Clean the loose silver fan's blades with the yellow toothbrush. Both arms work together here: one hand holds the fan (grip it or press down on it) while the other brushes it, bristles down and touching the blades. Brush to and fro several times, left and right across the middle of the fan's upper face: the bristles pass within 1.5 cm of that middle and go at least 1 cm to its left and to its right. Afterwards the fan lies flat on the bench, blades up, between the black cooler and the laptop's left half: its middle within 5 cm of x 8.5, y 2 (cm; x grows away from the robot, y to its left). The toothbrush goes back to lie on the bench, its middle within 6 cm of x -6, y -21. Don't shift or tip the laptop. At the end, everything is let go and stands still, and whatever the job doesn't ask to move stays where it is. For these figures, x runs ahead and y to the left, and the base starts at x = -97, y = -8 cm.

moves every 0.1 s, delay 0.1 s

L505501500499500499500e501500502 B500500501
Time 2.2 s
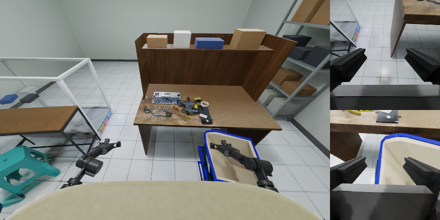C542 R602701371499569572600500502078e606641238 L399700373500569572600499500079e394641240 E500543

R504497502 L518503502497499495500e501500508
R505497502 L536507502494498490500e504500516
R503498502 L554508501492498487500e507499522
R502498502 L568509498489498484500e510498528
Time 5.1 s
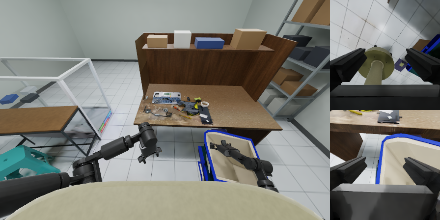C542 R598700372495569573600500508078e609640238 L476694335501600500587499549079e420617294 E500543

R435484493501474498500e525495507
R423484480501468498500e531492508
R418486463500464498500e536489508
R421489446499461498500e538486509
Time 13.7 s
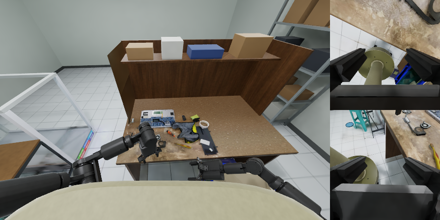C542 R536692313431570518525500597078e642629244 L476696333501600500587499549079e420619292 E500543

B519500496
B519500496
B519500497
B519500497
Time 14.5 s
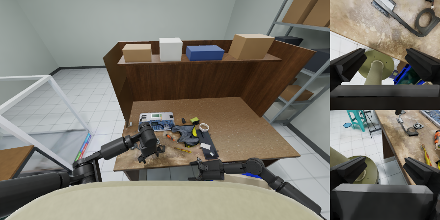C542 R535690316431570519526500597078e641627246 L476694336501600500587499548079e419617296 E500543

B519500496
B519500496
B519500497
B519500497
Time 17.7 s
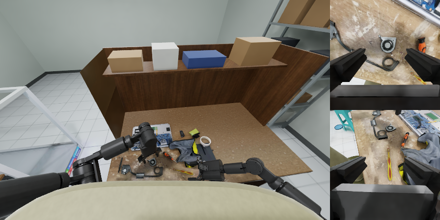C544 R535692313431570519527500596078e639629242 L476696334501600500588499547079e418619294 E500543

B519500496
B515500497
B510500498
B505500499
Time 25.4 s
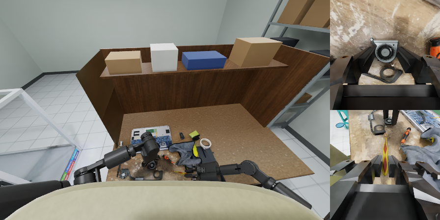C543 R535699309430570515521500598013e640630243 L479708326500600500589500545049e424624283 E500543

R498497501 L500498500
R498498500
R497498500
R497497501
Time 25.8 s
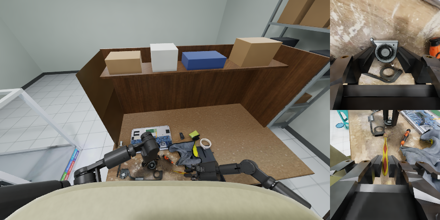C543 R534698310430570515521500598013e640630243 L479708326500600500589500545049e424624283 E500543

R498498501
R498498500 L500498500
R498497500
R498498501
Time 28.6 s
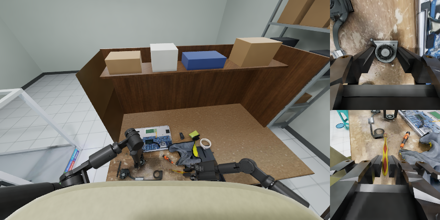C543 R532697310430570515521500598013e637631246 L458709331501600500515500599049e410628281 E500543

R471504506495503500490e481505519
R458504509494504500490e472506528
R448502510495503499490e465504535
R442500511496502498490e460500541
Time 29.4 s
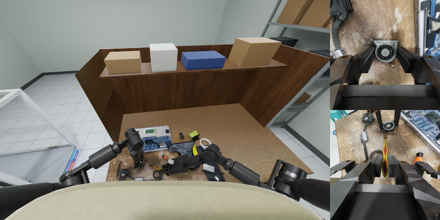C543 R493699318438578513532509594000e610628273 L458709331501600500515500599049e410628281 E500543

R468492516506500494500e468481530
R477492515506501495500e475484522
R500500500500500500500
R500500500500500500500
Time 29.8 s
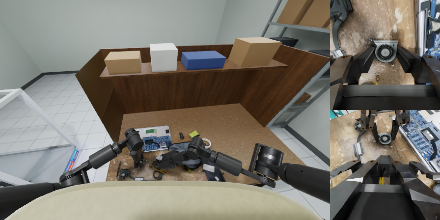C543 R482695322441579517532503595000e599623283 L458709331501600500515500599049e410628281 E500543

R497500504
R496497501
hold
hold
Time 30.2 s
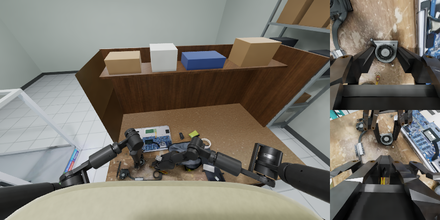C543 R483696322443580518532502595000e600623283 L458709331501600500515500599049e410628281 E500543

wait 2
R505501498500500501529
R510502495501500501529
R513504494501500501522
R513504495501500502505
R512503495
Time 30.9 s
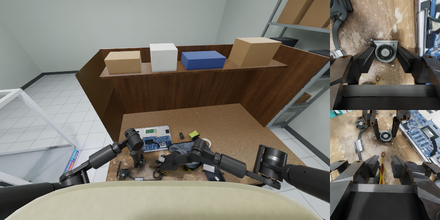C543 R488697321441578520533501594028e605624281 L458709331501600500515500599049e410628281 E500543

R511503495
R509502496501500501500
R508502497
R508502496501500501500
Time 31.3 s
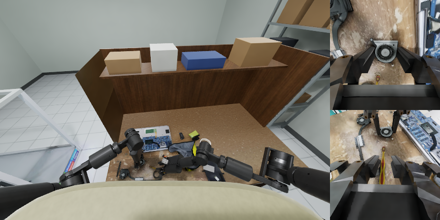C543 R492698319440577520533500595028e610625279 L458709331501600500515500599049e410628281 E500543

R507502497
R506502497500499501500
R505501498
R505501498
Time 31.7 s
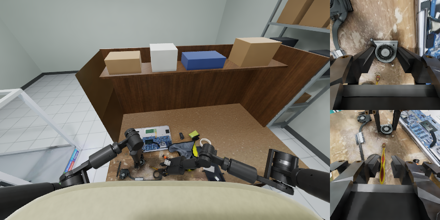C543 R494699318439576521532500595028e614625278 L458709331501600500515500599049e410628281 E500543

R505501498
R504501498501500501500
R504501498
R504501498
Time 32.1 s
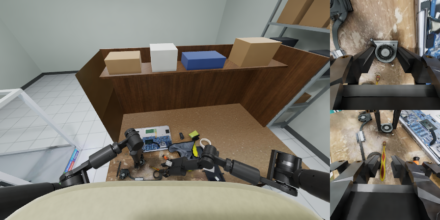C543 R496699317438576521532500595028e616625277 L458709331501600500515500599049e410628281 E500543

R503501499
R502500499
R503500498
R503501499
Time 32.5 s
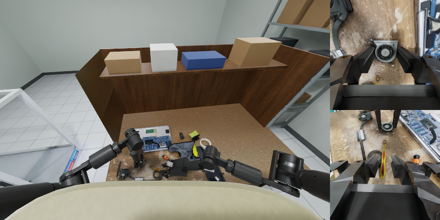C543 R497699317438576521532500595028e618625276 L458709331501600500515500599049e410628281 E500543

R503501499500500501500
R503500498
R503501498
R502501499
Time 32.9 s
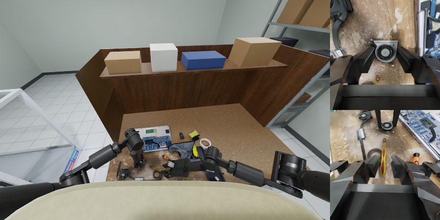C543 R499700316438575521532500595028e619625276 L458709331501600500515500599049e410628281 E500543

R503501499
R503500499501500501500
hold
hold
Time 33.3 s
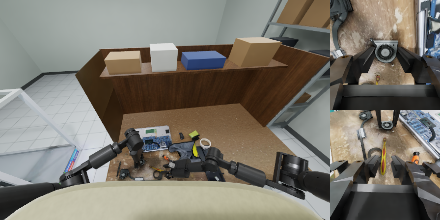C543 R499700316437574522532500595028e620625275 L458709331501600500515500599049e410628281 E500543

hold
hold
R499502499499501499500
R498503499
R497502499500500498500
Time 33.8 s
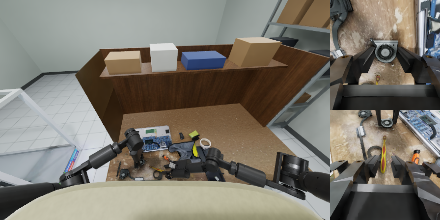C543 R500701315438576521533500595028e620625275 L458709331501600500515500599049e410628281 E500543

R498502499
R498502499500501499500
R499503499
R499503499
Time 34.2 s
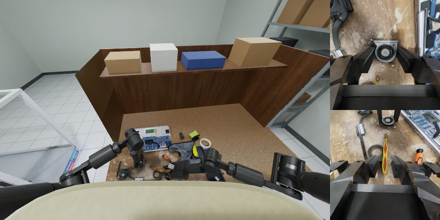C543 R499703314440577522533499594028e618626275 L458709331501600500515500599049e410628281 E500543

R500502500
R500503500
R500503500
R500502500
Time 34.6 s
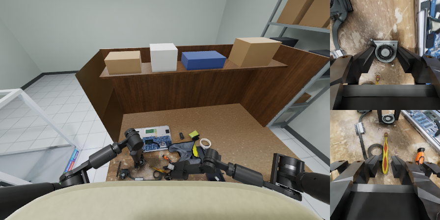C543 R499704315440577522534499594028e618626274 L458709331501600500515500599049e410628281 E500543

R500503500
R500503500
hold
hold
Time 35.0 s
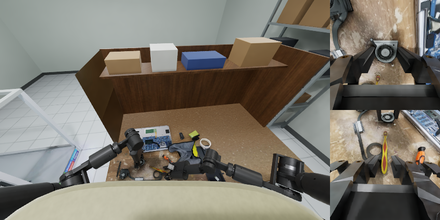C543 R499705315440577522534499594028e618627274 L458709331501600500515500599049e410628281 E500543

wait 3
R500500500500500500493
R500500500500500500493
R500500500500500500486
R500500500500500500488
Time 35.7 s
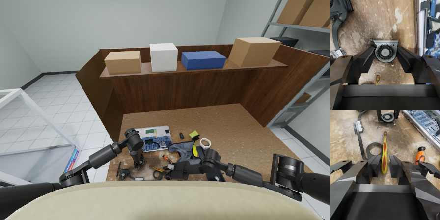C543 R499705315440577522534499594017e618627274 L458709331501600500515500599049e410628281 E500543

R500500500500500500489
R500500500500500500491
R500500500500500500495
R500500500500500500495
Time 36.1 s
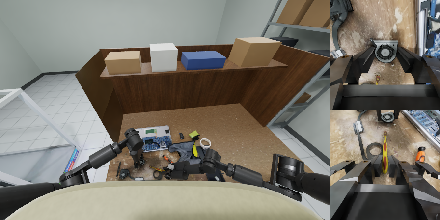C543 R499705315440577522534499594013e618627274 L458709331501600500515500599049e410628281 E500543

R500495500500500500495
R500490500
R496490503
R492491505
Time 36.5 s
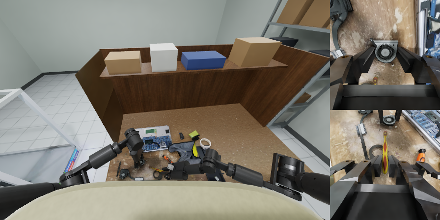C543 R498702314440577522533499594013e617626275 L458709331501600500515500599049e410628281 E500543

R490491506
R490491506
R493494504
R492497504
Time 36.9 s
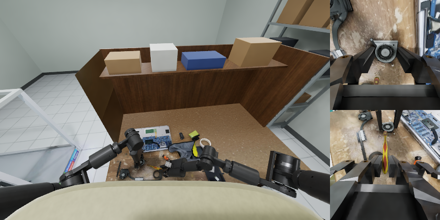C543 R494699316440577522533499594013e613626277 L458709331501600500515500599049e410628281 E500543

R491498505499500499490
R491498505
R491498505500499499490
R493499504
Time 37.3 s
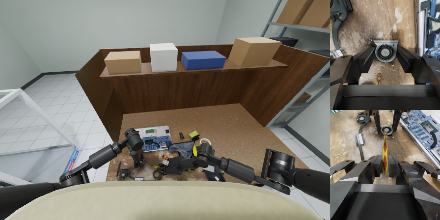C543 R491699319441578521533499594013e609625279 L458709331501600500515500599049e410628281 E500543

R494499504500500499490
R495499503
R495499503
R495500503499500499490
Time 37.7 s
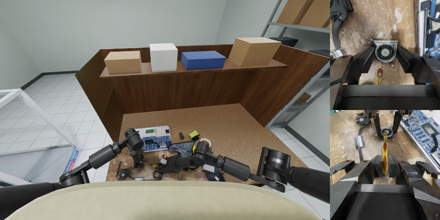C543 R489698320442579521533499595013e606625280 L458709331501600500515500599049e410628281 E500543

R496499502
R496499502
R496500502
R496499502
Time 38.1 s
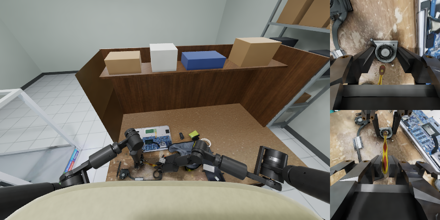C543 R487698321443579520533500595013e604624281 L458709331501600500515500599049e410628281 E500543

R497499502
R497499502500500499490
R497499502
R497499501
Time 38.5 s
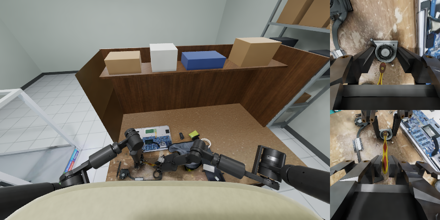C543 R485698322443580520532500595013e602624282 L458709331501600500515500599049e410628281 E500543

R498500501
R497500502
R497499502500499499490
R497499501
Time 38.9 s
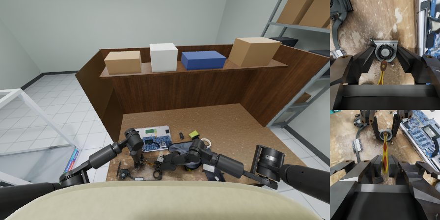C543 R485698323444580520532499595013e600623282 L458709331501600500515500599049e410628281 E500543

R497499502
R497499502
R498499501
hold
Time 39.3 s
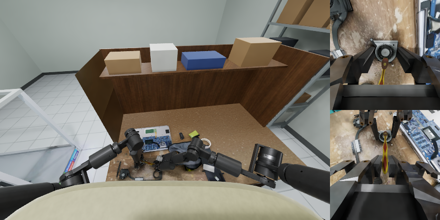C543 R484698323444580520532499595013e599623283 L458709331501600500515500599049e410628281 E500543

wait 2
R502506501 L500502500
R504511502 L500504499
R504510502 L500503500
R502508501 L500502500
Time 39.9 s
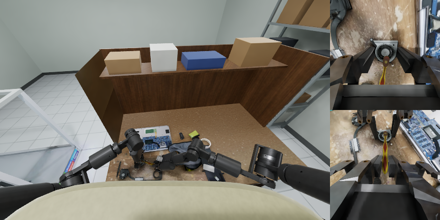C543 R484701324443580520531499595013e599623282 L459710331501600500515500599049e410628280 E500543

R500506500 L500501500
R495503499
R489501498
R487501497
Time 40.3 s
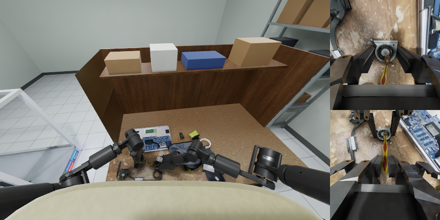C543 R482702324443580520532499595013e597624282 L458710331501600500515500599049e410628280 E500543

R487501497
R487500498
R487500498
R490500498
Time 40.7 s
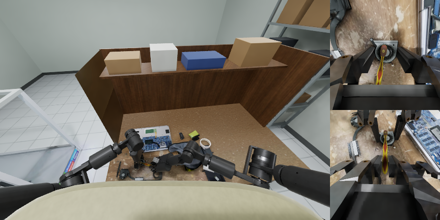C543 R477703323443580520532499595013e593624281 L458710331501600500515500599049e410628280 E500543

R501499500
R510499502
R514500503
R514500502
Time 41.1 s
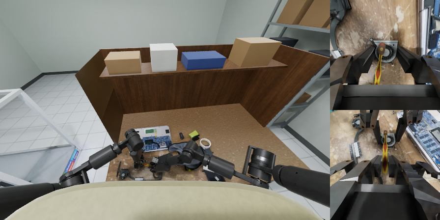C543 R479703323443580520532499595013e593624281 L458710331501600500515500599049e410628280 E500543

R511501502
R511501502
R513500502
R510500501
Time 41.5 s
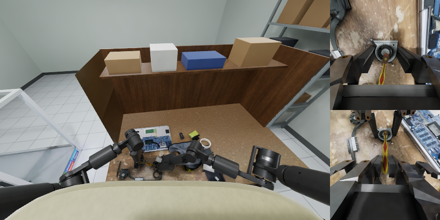C543 R484703324443580520532499595013e597624281 L458710331501600500515500599049e410628280 E500543

R499501500
R490501499
R487501498
R486500498
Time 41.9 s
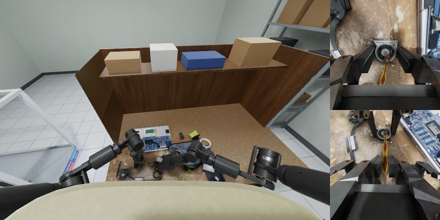C543 R482703324443580520532499595013e596624281 L458710331501600500515500599049e410628280 E500543

R488499498
R489500498
R487500498
R490500498
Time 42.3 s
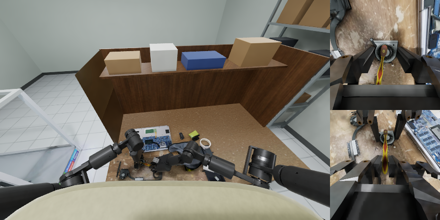C543 R477704323443580520532499595013e593624281 L458710331501600499515500599049e410628280 E500543

R501500500
R510499501
R514500502
R514501503
